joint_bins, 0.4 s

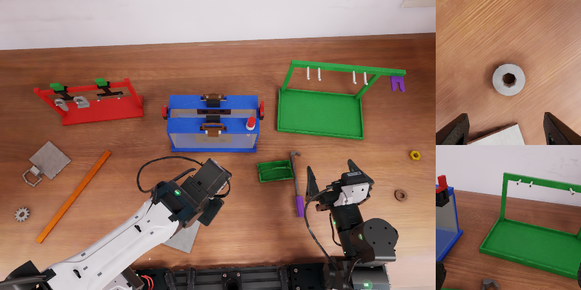R joints -3 1 0 -5 -9 -7, 243 -237 167, 99 9 -12, 11 -99 10, 91. L joints -47 81 45 -40 -2 -7, 196 59 69, 20 -16 -97, -62 -79 1, 54. Camera 72 27 797, 35 -1 -94, -4 -100 0

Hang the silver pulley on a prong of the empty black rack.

128 128 128 128 128 128 255 128 173 140 139 131 119 151
